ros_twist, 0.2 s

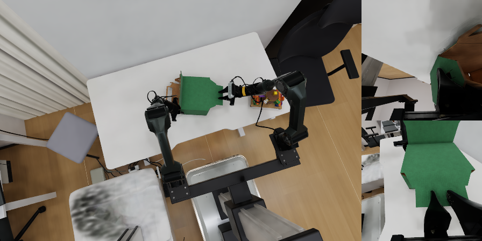R 349 -92 117, 27 76 -59, 94 -35 -1, 30. L 333 157 50, -21 -55 -81, 94 -34 -1, 3. Camera 42 257 1255, 20 -6 -98, -29 -96 0

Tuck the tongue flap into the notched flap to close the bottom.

right_twist: {linear: {x: 0.008, y: 0.024, z: -0.065}, angular: {x: 0.09, y: -0.02, z: -0.02}}
right_gripper: {position: 0.030}
left_twist: {linear: {x: 0.000, y: 0.000, z: 0.000}, angular: {x: 0.00, y: 0.00, z: 0.00}}
left_gripper: {position: 0.000}
